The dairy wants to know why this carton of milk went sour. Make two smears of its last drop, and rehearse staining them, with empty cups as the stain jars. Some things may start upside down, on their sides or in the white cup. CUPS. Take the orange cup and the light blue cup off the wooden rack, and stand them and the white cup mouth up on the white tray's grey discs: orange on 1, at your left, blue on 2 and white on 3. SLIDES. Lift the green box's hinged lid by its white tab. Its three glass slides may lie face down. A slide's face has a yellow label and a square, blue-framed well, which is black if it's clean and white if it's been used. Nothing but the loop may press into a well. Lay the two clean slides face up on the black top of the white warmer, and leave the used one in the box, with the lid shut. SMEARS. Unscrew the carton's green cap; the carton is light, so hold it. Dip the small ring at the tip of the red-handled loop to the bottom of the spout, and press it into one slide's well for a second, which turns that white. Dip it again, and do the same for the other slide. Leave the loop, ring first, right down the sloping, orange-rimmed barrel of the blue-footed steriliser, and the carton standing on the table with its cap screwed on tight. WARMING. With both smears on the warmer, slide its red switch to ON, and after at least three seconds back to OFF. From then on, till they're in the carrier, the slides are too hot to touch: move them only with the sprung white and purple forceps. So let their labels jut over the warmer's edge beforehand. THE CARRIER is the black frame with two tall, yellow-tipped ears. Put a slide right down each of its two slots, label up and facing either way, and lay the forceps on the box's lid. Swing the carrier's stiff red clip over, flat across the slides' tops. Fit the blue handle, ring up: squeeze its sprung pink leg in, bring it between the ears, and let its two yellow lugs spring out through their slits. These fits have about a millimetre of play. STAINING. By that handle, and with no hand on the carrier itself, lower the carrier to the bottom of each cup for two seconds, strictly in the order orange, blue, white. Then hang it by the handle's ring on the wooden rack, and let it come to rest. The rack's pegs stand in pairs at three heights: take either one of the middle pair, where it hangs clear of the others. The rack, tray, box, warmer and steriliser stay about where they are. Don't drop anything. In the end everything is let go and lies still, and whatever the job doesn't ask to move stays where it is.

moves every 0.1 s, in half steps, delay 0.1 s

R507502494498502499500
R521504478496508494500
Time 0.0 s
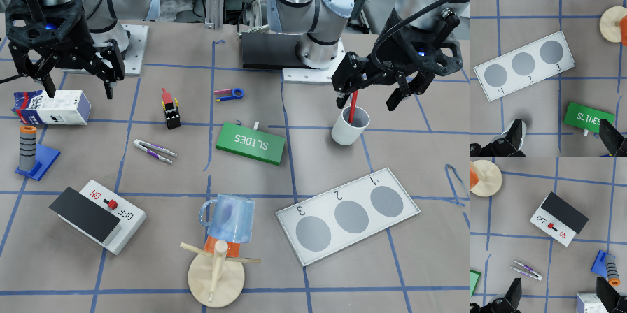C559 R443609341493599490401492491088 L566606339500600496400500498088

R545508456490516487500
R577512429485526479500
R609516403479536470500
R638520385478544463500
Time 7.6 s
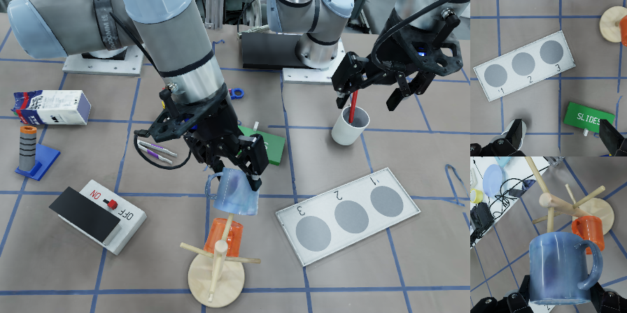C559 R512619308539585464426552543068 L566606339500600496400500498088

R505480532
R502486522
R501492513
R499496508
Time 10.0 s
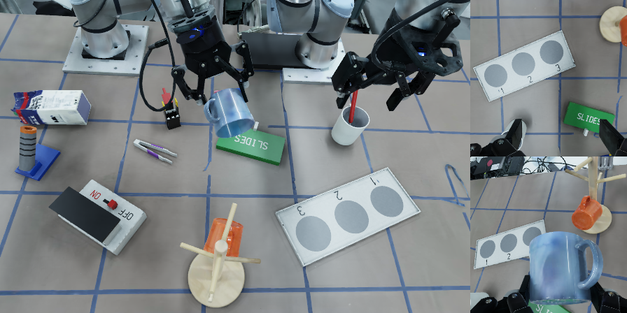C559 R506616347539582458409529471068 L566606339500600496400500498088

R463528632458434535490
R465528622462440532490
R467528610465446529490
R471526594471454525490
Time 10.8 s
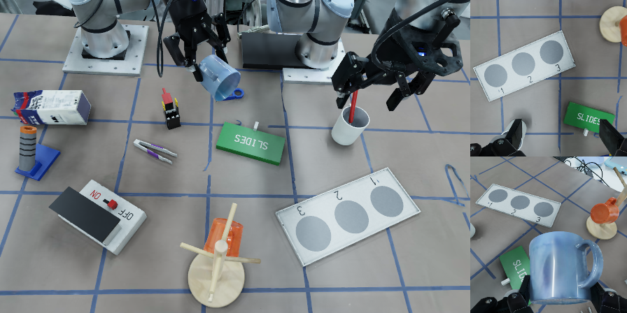C559 R499622373540579453428495430068 L566606339500600496400500498088

R496504509497494503490
R499502504
hold
hold
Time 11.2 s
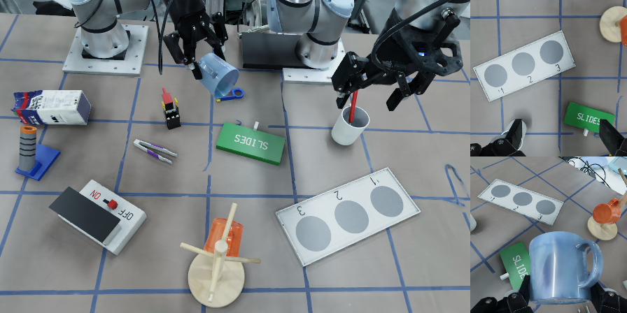C559 R498623375540579453431492428068 L566606339500600496400500498088

hold
hold
L493504502504498501500
L474516507512496509500
L443534514523490518500
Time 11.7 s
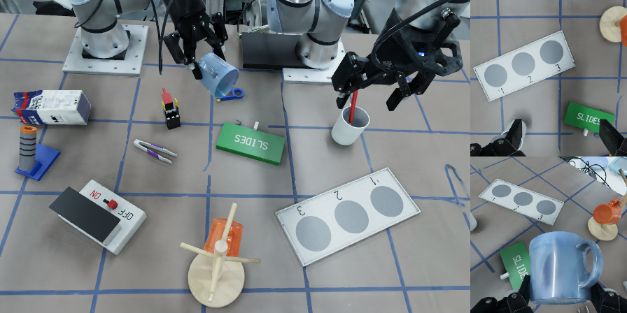C559 R498623375540579453431492428068 L566606339500600497400499498088

L407550523539484526500
L372562535555476535500
L343568548573468539500
L320564558587460541500
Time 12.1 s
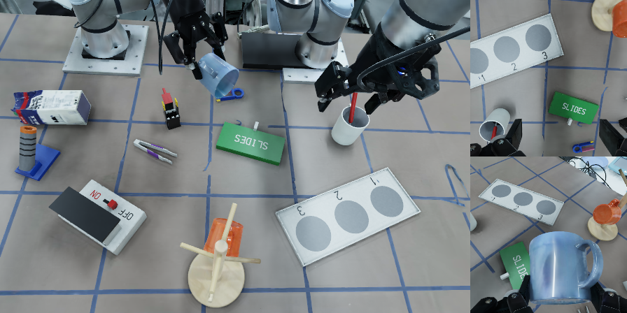C559 R498623375540579453431492428068 L554612342487598514401489490088

L306554565599452539500
L299540567606448536500
L301524563610444526500
L309510554610444520500
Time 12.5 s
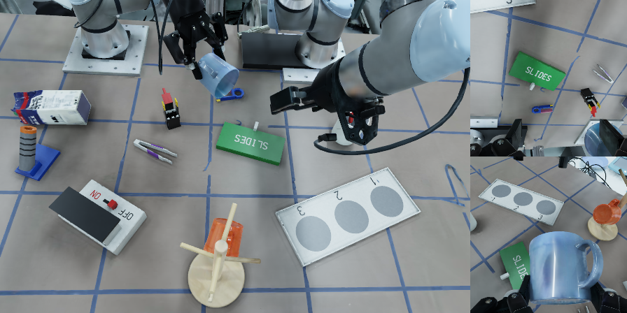C559 R498623375540579453431492428068 L531619350466581547408482464088

L325500540605448511500
L347494528595454505500
L375492517582462500500
L408494509561472498500
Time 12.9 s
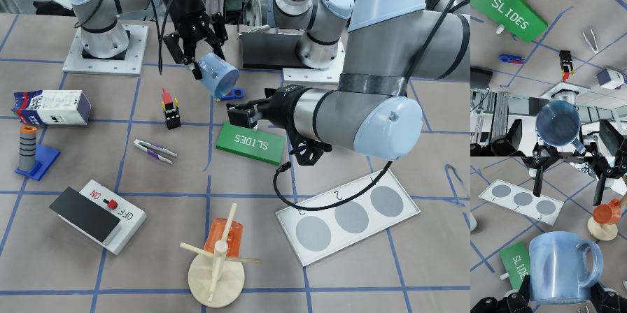C559 R498623375540579453431492428068 L513619355451557566418495443088

L440496504539482498500
L465498501522490498500
L481498499512494498500
L492500499507498498500
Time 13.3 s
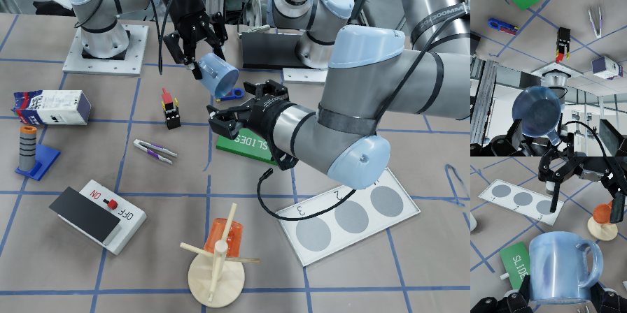C559 R498623375540579453431492428068 L504619356445544571424508436088

L496500500
hold
hold
hold
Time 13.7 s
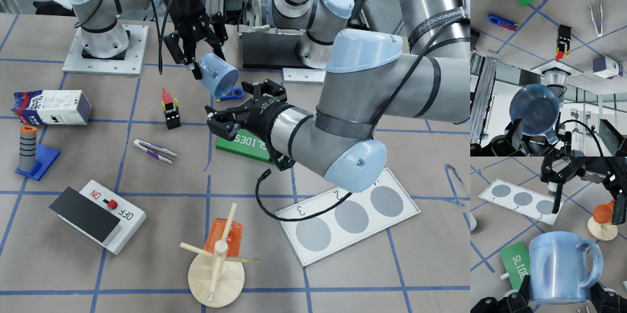C559 R498623375540579453431492428068 L503618356445543572424510436088

hold
hold
hold
L495504507499498502460
L490510513499498502460
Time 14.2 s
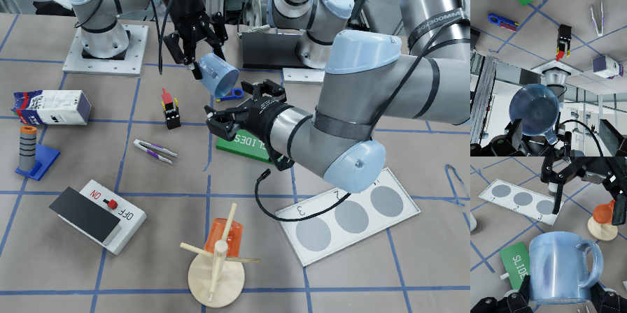C559 R498623375540579453431492428068 L503619356445542572424510436088

L486514518499498502460
L486510518
L486510518500498500467
L486510518500498500483
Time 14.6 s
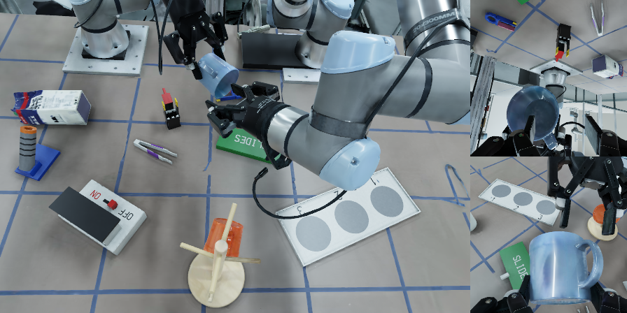C559 R498623375540579453431492428068 L502620357444542572424510435054

L486510518
L486510518
L488508519
L489508517
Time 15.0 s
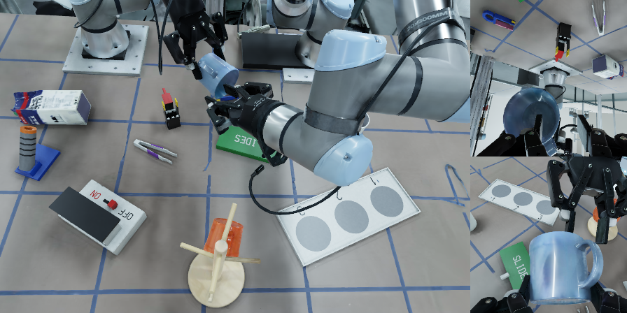C559 R498623375540579453431492428068 L500621359444542571425510435044

L490506515
L490506513
L491506512
L491504512
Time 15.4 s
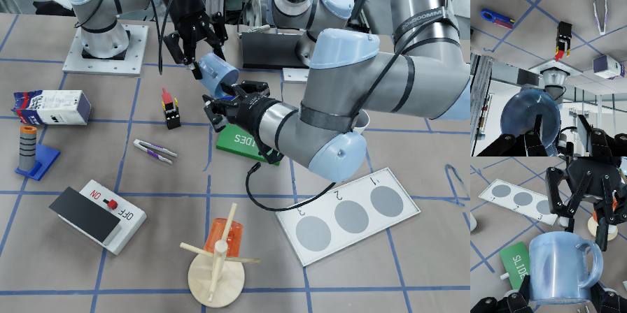C559 R498623375540579453431492428068 L499622361444542571425510435044

L494502509
L494502509
L494502509
L494502509
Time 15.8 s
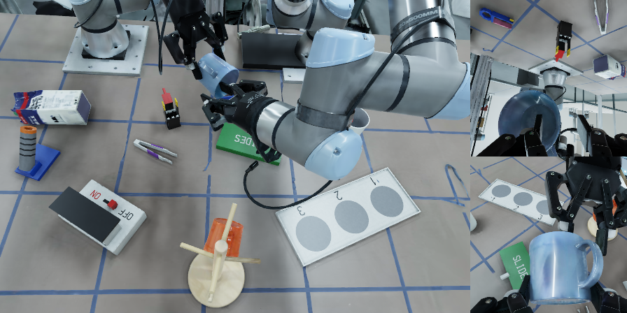C559 R498623375540579453431492428068 L498623362444542571425510435044

L495502507
L497502507
L497502507
L497502507
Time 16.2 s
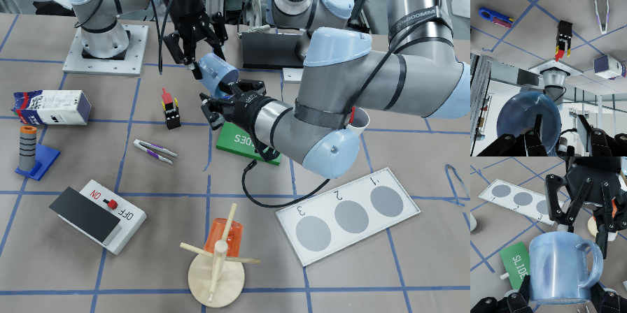C559 R498623375540579453431492428068 L497623363444542571425510435044

L495502507
L495502507
L495502507
L494502509
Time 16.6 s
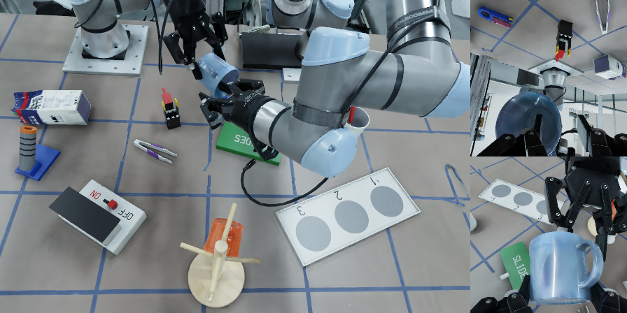C559 R498623375540579453431492428068 L497624363444542571425510435044

L495502507
L497502507
L498500506
hold
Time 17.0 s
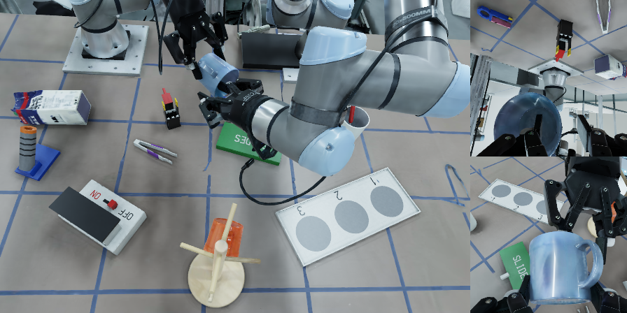C559 R498623375540579453431492428068 L496624364444542571425510435044

hold
hold
L500500500500500500460
L500500500500500500460
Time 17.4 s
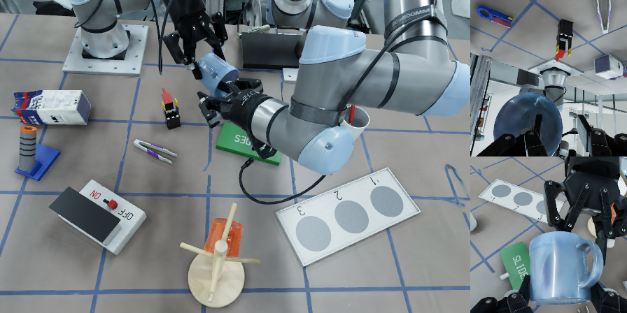C559 R498623375540579453431492428068 L496624365444542571425510435044

L500500500500500500460
hold
L500500500500500500467
L500500500500500500483
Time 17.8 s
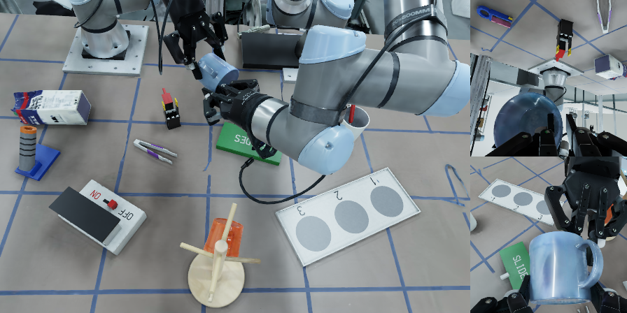C559 R498623374540579453431492428068 L496624365444542571425510435009

L498500499500500500492
L498500499500500500492
L498500499500500500492
hold
hold
hold
hold
L498500499
L498500499
L498500499
L498500499
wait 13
R501500503500500500521
R501500503500500500521
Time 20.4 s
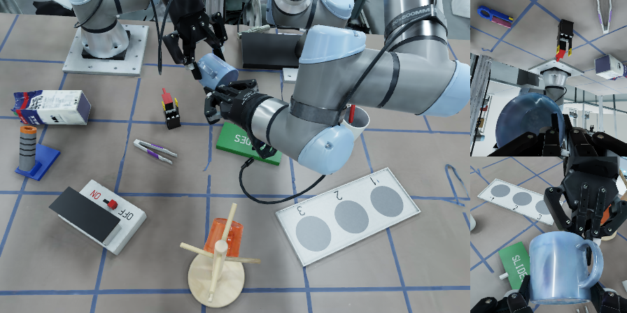C559 R498623374540579453431492428068 L496624365444542571425510435009

R501498503500500500521
R501498503500500500521
R497490507500500500520
R491480512 L501500498500500500494
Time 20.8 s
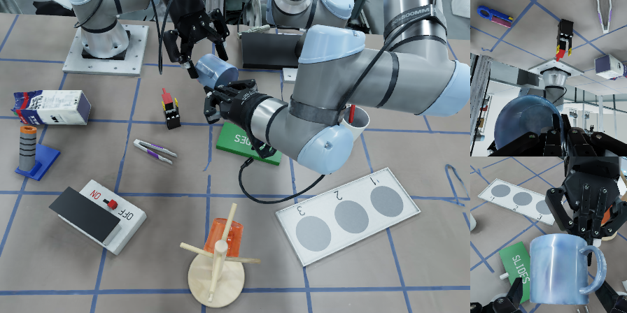C559 R498623375540579453431492428088 L496624365444542571425510435006

R489478513 L501500498500500500494
R485472516 L501500498500500500494
R482468519
R481464521
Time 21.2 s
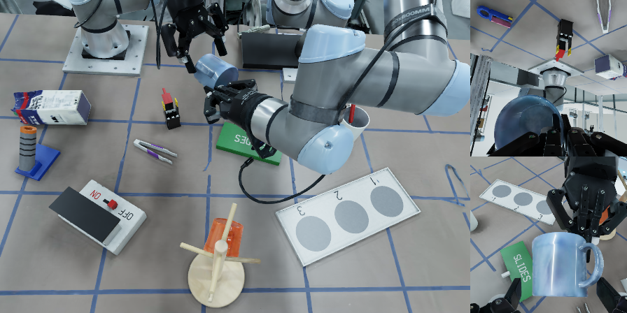C559 R497620376540579453431492428088 L496624365444542571425510435006

R481464521
R481462521
R480462522
R485470516
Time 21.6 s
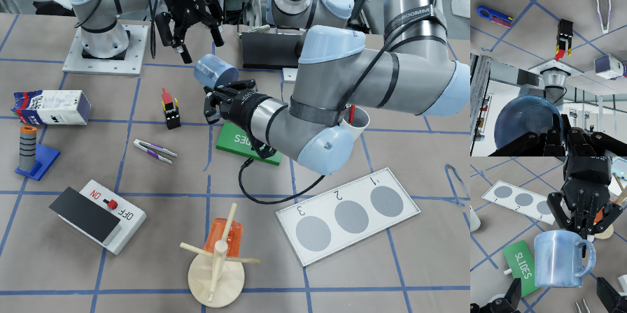C559 R494616379540579453431492428088 L496624365444542571425510435006

R489480511
R493488506
R495494502
R497496501
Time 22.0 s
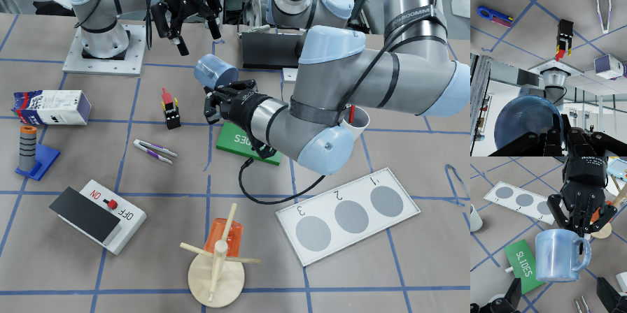C559 R493613381540579453431492428088 L496624365444542571425510435006

hold
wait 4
L505506498501500498494
L520522493497500490494
L545546483495502481494
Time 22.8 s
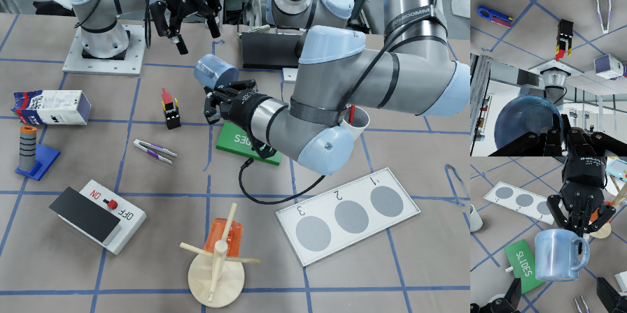C559 R493613381540579453431492428088 L496624364444542571425510435006

L574578471490502466494
L608608456485502451494
L639636437480500436494
L670656417474496423494
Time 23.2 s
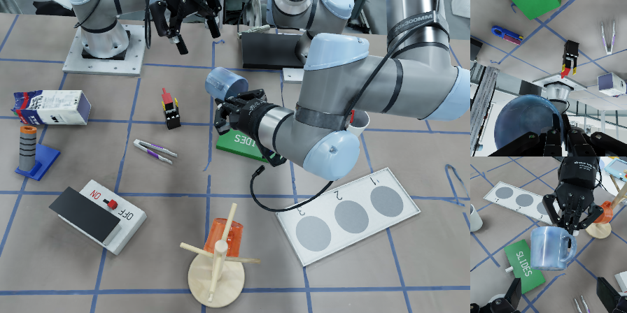C559 R493613381540579453431492428088 L506634361452554570426518435006

L698668396468490412494
L659632414474490430494
L677632400468482423494
L696626386464474417494
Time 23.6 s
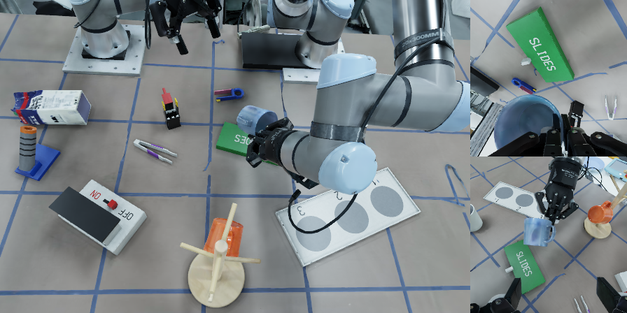C559 R493613381540579453431492428088 L525651351469572562435532431006

L659598408469478432494
L683596392463470425494
L702588382456462420494
L726580370448454413494
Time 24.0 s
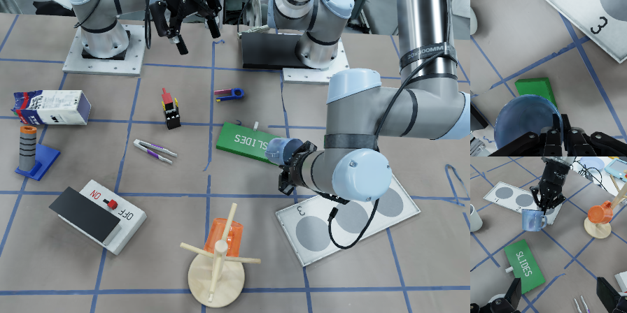C559 R493613381540579453431492428088 L548665337491588547456539419006

L683558396457462429494
L687544397454456430494
L682528404453454434494
L684516409451452433494
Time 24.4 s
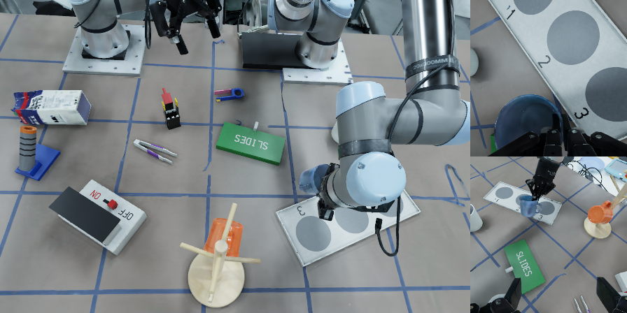C559 R493613381540579453431492428088 L570672325511594531480533408006

L674504418451454438494
L649496434456460448494
L612494452466470461494
L572494470478480474494
